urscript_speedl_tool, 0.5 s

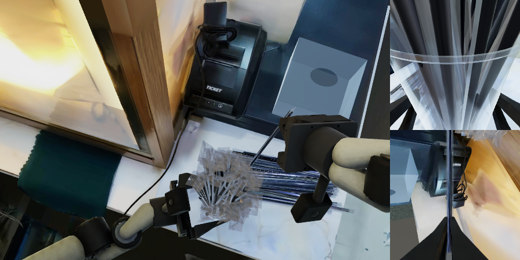R 136 657 224, -34 73 59, -94 -31 -15, 4. L 53 932 159, 98 8 19, 19 1 -98, 75. Camera 984, 0 95 31, 100 0 0

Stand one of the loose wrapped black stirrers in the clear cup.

speedl(in_tool([0.091, 0.026, 0.061, -0.16, -0.08, -0.47]), a=5) # right
rq_move(255) # right
speedl(in_tool([0.000, 0.000, 0.000, 0.00, 0.00, 0.00]), a=5) # left
rq_move(61) # left
